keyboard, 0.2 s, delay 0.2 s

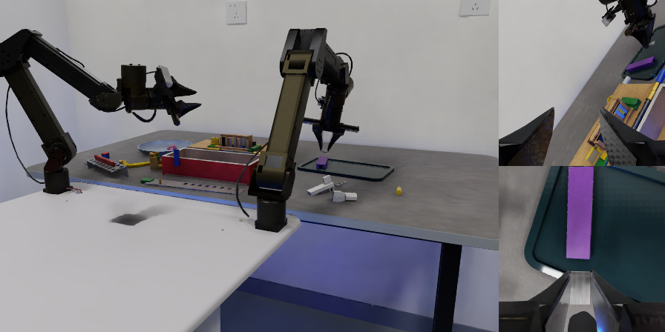R 225 295 1318, -8 95 30, 97 15 -21, 17. L -156 141 1263, 83 8 55, 34 71 -61, 40. Camera 371, 0 26 97, 100 1 0

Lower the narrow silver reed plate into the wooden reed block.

R> a27 r12 s1 i1 e2 j5 x17 L> d1 x1
